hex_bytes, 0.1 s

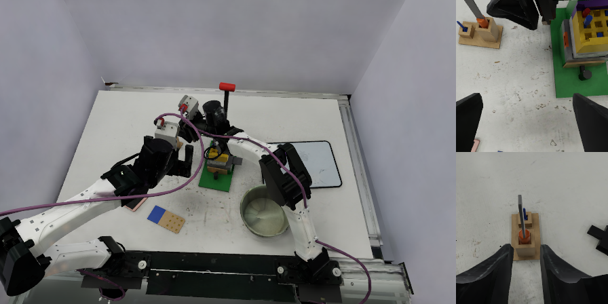R -165 796 603, -87 28 41, 43 1 90, 25. L -160 741 450, 21 52 83, 97 1 -25, 91. Camera 935, 1 84 54, 100 -1 0

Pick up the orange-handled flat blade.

7E97F488E81E8207F2B9880080080080080080000D
